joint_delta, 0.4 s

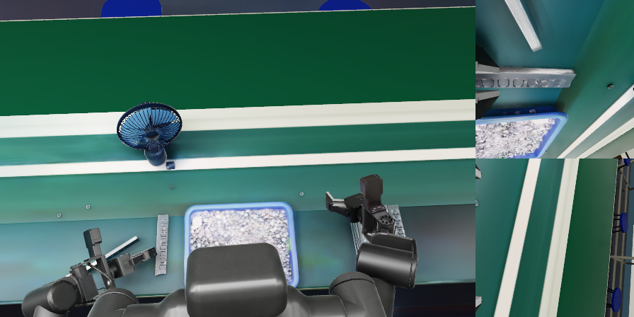R joints 23 -11 -26 -152 0 71 40, 352 -325 175, 78 21 -60, 25 -97 -1, 107. L joints 46 32 28 -123 77 61 -16, 211 249 39, 42 -69 -58, 0 -64 77, 19. Camera 18 -2 1214, 39 -2 -92, -4 -100 1

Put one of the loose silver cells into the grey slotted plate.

L373605432473499566591506
